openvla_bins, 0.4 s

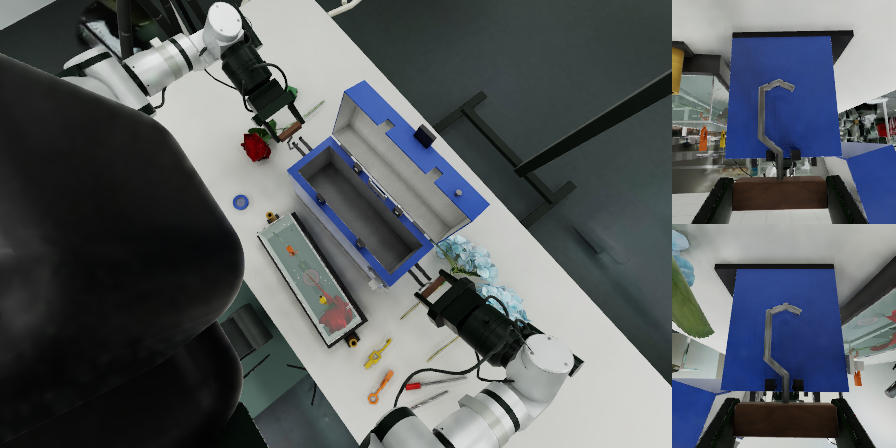R 212 136 689, -51 -45 73, -76 64 -14, 64. L -118 -235 767, 55 75 38, 76 -63 14, 64. Camera 894, 0 -22 -98

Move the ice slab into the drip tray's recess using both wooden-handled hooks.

121 120 131 128 128 128 154 139 137 128 128 128 128 154
